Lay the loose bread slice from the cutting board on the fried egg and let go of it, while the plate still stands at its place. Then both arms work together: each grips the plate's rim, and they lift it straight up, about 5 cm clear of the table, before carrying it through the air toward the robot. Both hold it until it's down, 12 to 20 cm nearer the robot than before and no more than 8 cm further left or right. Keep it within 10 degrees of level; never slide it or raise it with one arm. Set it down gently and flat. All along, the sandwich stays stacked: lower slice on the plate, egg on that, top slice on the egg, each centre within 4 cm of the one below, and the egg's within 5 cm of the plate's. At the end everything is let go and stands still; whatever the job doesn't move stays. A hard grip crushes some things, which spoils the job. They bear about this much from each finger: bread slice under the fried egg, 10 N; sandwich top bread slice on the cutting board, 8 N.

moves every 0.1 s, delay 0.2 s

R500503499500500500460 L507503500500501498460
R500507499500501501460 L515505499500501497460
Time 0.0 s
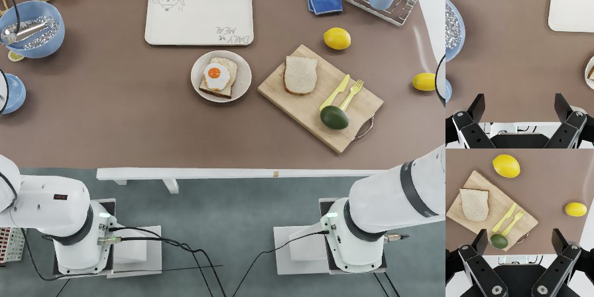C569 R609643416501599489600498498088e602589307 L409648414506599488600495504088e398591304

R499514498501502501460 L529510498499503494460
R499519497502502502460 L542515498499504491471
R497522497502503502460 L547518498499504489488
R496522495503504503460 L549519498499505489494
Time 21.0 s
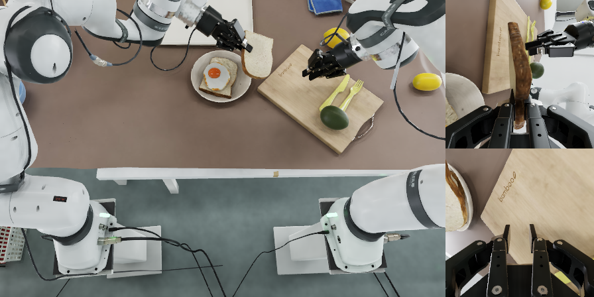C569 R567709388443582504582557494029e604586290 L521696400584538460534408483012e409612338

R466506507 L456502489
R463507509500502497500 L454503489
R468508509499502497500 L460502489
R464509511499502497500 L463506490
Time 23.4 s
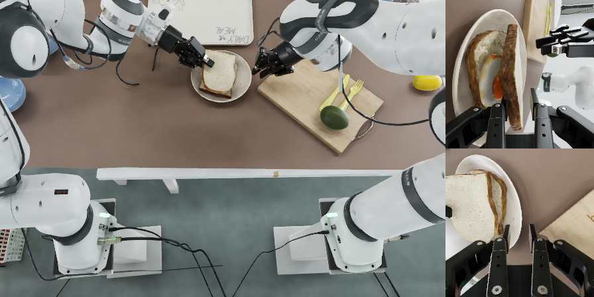C569 R529712391444583504583556494029e594588299 L493709395584536460533407484029e400609336

R501498499 L500500497501501504500
R502497498 L500499497502500505500
R502497498 L498498499504499511500
R502497498 L496496500507498516500
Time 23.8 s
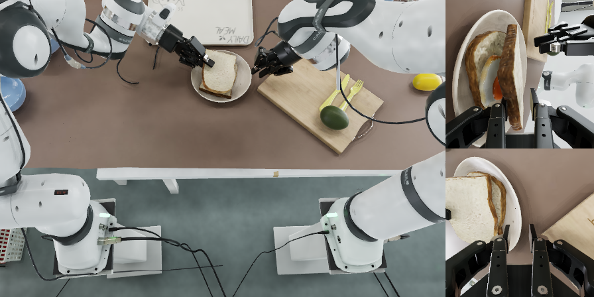C569 R528712391445583504583555494029e593588300 L493709395583537459532407483029e400609336

R502497498 L490494504508498518500
R502497498 L484491506508498518500
R502497498 L475492508507497516500
R502497498 L468496511507495514500
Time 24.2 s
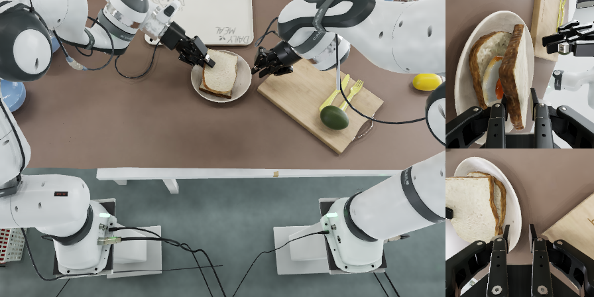C569 R528712391445583504583555494029e593588300 L493710396578548459542412478029e402607334

R502498498 L462499511506492514500
R502498498 L461501508506489515500
R502499498 L468501502504490513500
R502500497 L472501496505488514500
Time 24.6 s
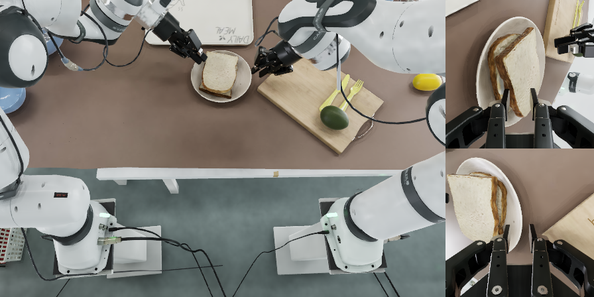C569 R528712392445583505583556494029e594588300 L485708401572560464554420473029e403603329

R501501497 L475502493505487514500
R501501498 L476503491505486514500
L480502489504489512500
L483503487503489511500
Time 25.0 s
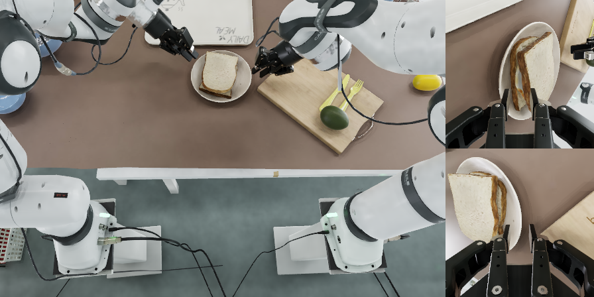C569 R529711391445583505583556494029e594588300 L479709403568569473564427476029e402600324

L485504487503489511500
L487506486504488512500
L487506485504489512500
L488505485504489511500
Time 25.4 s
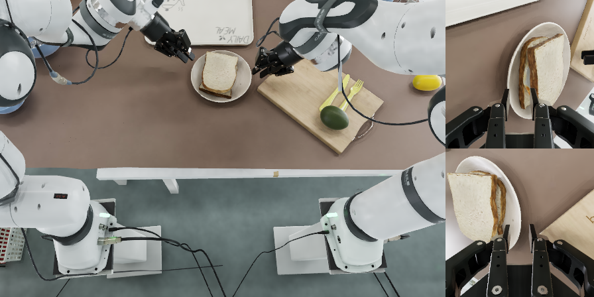C569 R529712391445583505583556494029e594588300 L476710402563575481572434480029e403597318

L488504485503490510500
L488503487503492508500
L489501489502494506500
L490501492502495504500
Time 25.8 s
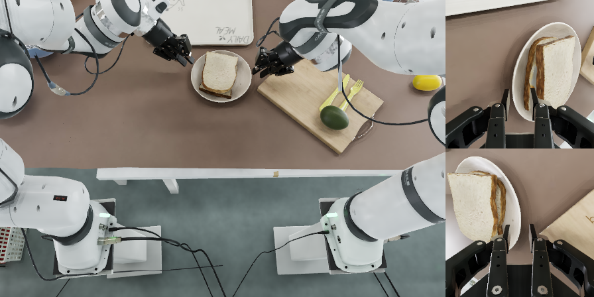C569 R529712391445583505583556493029e594588300 L475711400558580487579440484029e405595313

L490500493501496503500
L491501494501496503500
L491500494501496503500
L492500494501497503500
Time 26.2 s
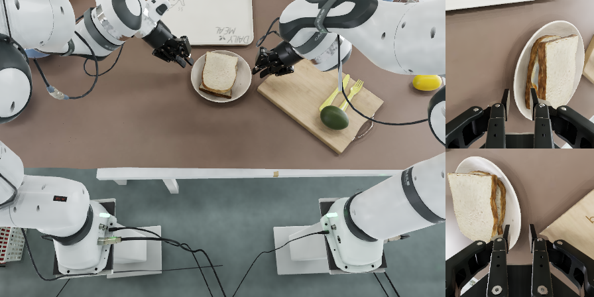C569 R529712391445583505583556493029e594588300 L475711399557581488580442485029e405594311

L495499494
L497498496
L500499498
hold
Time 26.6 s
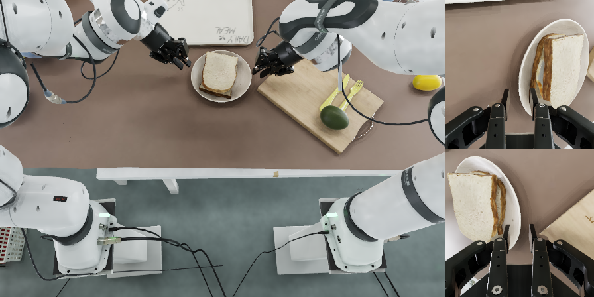C569 R529712391445583505583556493029e594588300 L473712397555583491582444487029e405593309

L501501502
L500502503
L500502503
L501502503
L502502502
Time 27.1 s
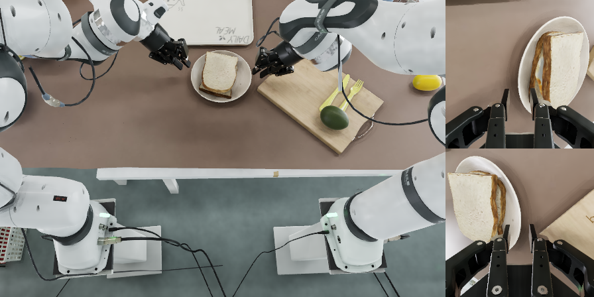C569 R529712391445583505583556493029e594588300 L473711397555583491582445487029e405592308

L502502502
L502502502
L502502502
L502501502
L502500502
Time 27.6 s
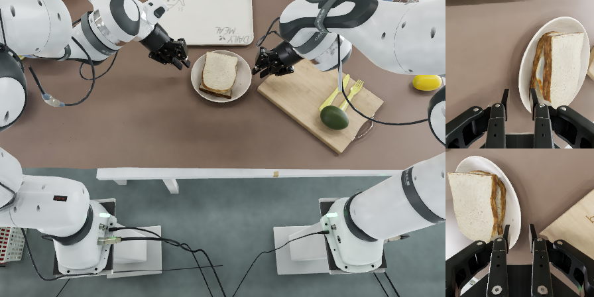C569 R529712391444583505583556494029e594588300 L472711397555583491582445487029e405593308

L502499503
L501499503
hold
hold
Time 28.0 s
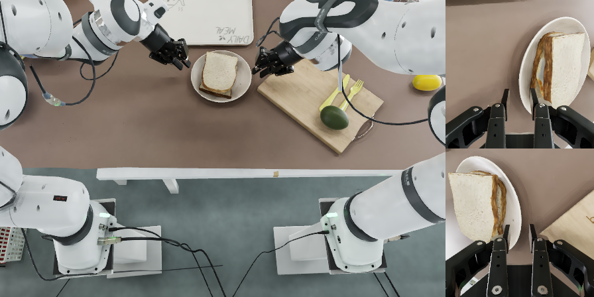C569 R529711391444583505583556494029e594588300 L473712397555583491582444487029e405593309

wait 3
R497503500 L502502499
R495505500 L504505499
R491511501 L509511498
R489515501 L512515499500500499500
R489518502 L513516500
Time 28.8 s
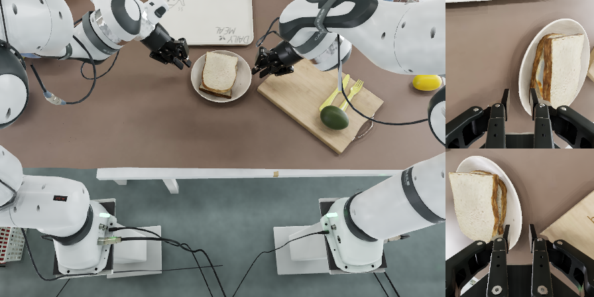C569 R528711391444583504583556494029e594588300 L473712397555583491582444487029e405593309

R490520504 L513515501
R491520507 L512513502
R491519508 L511510502
R492518507 L511509502
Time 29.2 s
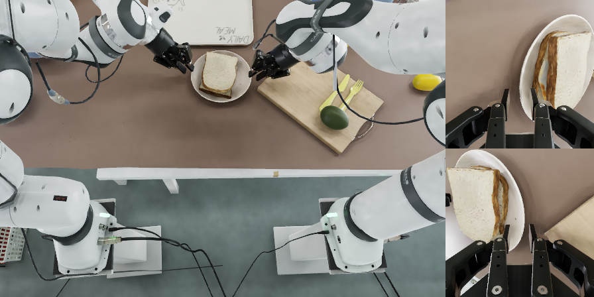C569 R526714390443582503582557494029e592588301 L475716396555583489582444487029e405594312

R493516507 L510507502
R493516506 L510507502
R493515506 L510507502
R494513505 L509505502502499498500
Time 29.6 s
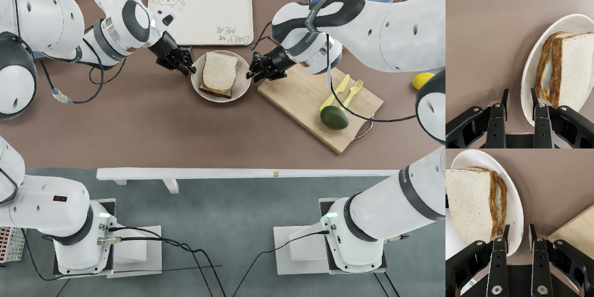C569 R524717390443582503582557494029e591589304 L477719397554583489582445487029e406595315

R495512505 L508503502502499498500
R496510505 L507501502502499498500
R497509505 L506500501502499498500
R497508505 L506499501501499498500
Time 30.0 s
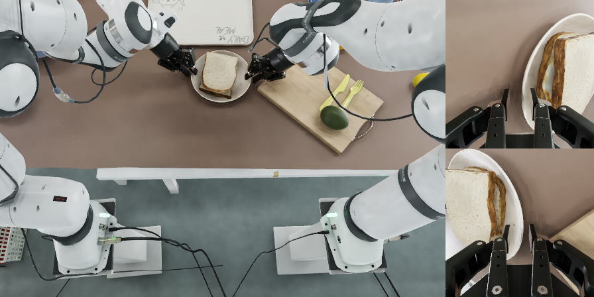C569 R524718390443582503582557494029e590589305 L478721397554583489582445486029e406596316

R497508505 L506499501501498498500
R497508504 L506499501501498498500
R498506503 L504500501
R500504502
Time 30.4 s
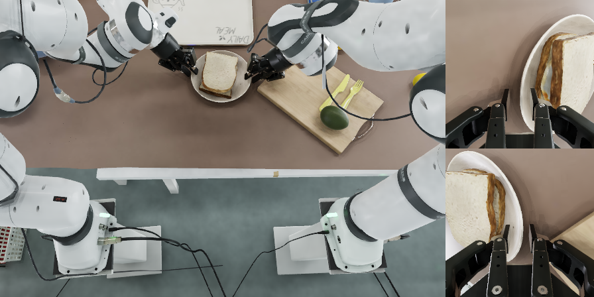C569 R523719391444583504582556494029e589590306 L479720397555583490582444486029e406596316

L498501500
R502498501 L497501500
R501497500 L497501499
R500497499 L498500498
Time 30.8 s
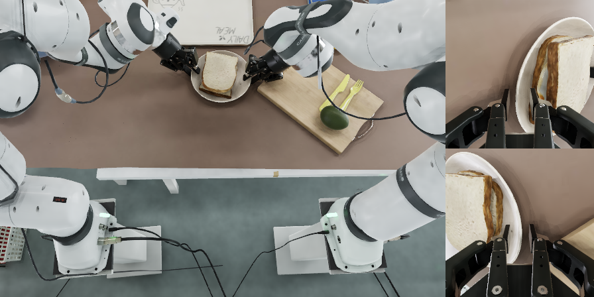C569 R523721392445583504583555494029e588590307 L480720397556582491581443487029e407596316

R500498498 L500500498
R500498498 L500500498
R500498498 L500500498
R500498498 L499500498
R500498498 L499500498
R501498498
R501498498
R501498498
